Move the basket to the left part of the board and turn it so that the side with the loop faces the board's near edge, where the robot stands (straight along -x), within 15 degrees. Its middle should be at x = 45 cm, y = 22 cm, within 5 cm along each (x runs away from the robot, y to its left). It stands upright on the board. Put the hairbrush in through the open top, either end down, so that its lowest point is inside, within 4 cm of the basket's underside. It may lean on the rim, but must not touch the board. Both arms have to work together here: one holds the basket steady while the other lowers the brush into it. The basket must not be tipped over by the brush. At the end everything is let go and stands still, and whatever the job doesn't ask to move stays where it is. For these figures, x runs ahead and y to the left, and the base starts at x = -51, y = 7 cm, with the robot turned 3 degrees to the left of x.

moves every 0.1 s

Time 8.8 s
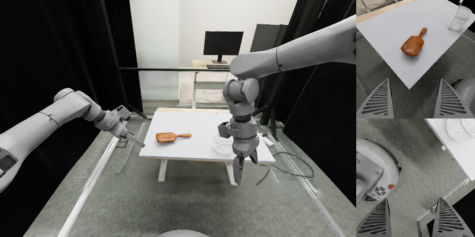C534 R571623336527595482575491566119e598508312 L447636394543585530567492427119e398550288 E500536

B521506500
B521506500
B521506500
B521506500
B521506500
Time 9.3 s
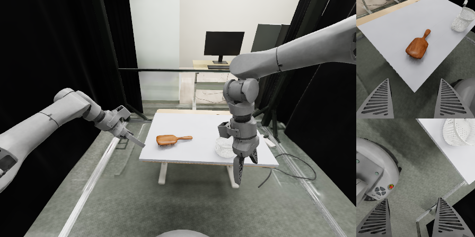C536 R569628335527595482575491566119e596513310 L446641392543585530567492427119e396555287 E500536

B521507500
B521507500
B521507500
B521506500
B520506500
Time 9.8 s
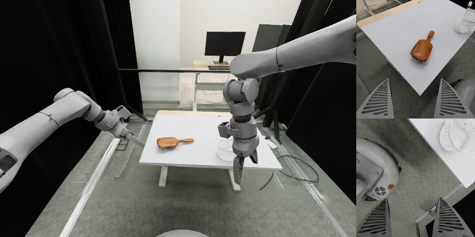C535 R568628336527595482575491566119e594513312 L444641394543585530567492426119e394554288 E500536

B520506500
B520506500
B521506500
B521506500
B521507500
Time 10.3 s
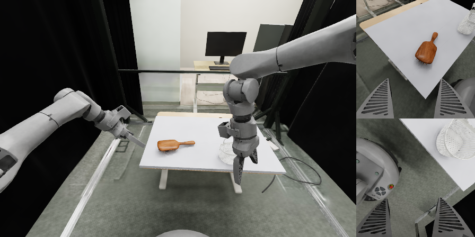C535 R568627335527595482575491565119e594512311 L444639394543585530567492426119e394553289 E500536

B521507500
B521507500
B521506500
B521506500
B521506500
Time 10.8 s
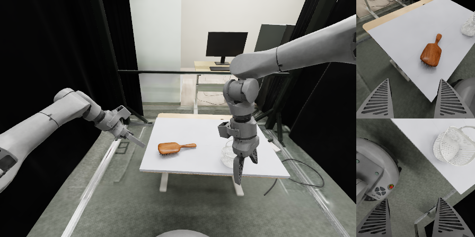C536 R569627338527595482576491565119e596512313 L446640397544585530566492426119e395553292 E500536

B521506500
B521506500
B521506500
B521507500
B521507500
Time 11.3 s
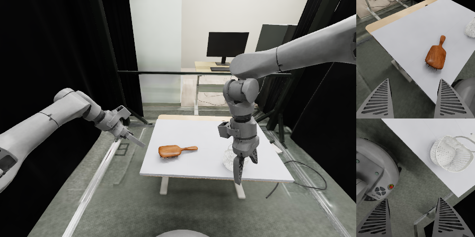C535 R570627337527595482575491565119e597512313 L447640396543585530567492426119e396553291 E500536

B521507500
B521506500
B521506500
B521506500
B521506500
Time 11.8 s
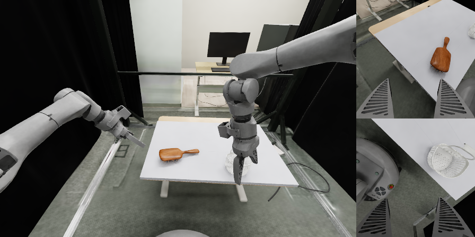C535 R567625338527595482575491565119e593510314 L443638397543585530567492426119e393552292 E500536

B521506500
B521506500
B521507500
B521507500
B521507500
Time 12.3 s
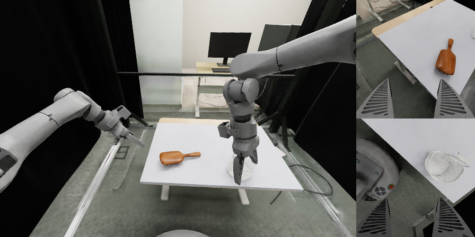C535 R566629337527595482575491565119e593514312 L443642395543585530567492426119e392555290 E500536

B521506500
B521506500
B521506500
B520506500
B520506500
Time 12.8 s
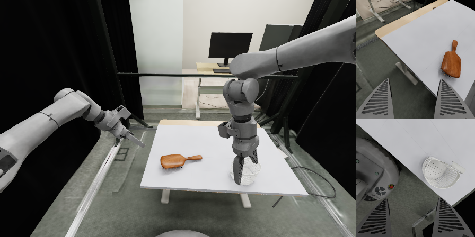C535 R568628336527595482575491566119e595513311 L445641393543585530567492426119e395555288 E500536

B520506500
B521507500
B521507500
B521507500
B521506500
